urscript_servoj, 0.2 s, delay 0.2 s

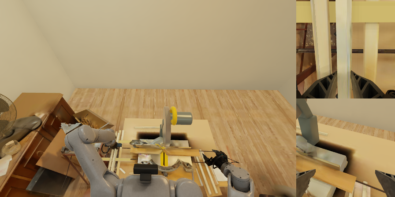R joints 14 57 -8 -127 53 33 49, 249 -419 299, 76 25 -60, 33 -94 2, 78. L joints -41 -60 91 -110 -155 23 10, 325 295 90, -1 0 -100, 0 -100 0, 16. Camera -80 -26 1239, 66 4 -75, 3 -100 -2
servoj([0.2381, 0.9942, -0.1379, -2.2154, 0.9281, 0.5713, 0.8499]) # right
rq_move(0) # right
servoj([-0.7235, -1.0430, 1.5892, -1.9265, -2.7031, 0.4099, 0.1730]) # left
rq_move(201) # left

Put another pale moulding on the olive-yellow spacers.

servoj([-0.7126, -1.0415, 1.5850, -1.9198, -2.7007, 0.4074, 0.1725]) # left
rq_move(255) # left
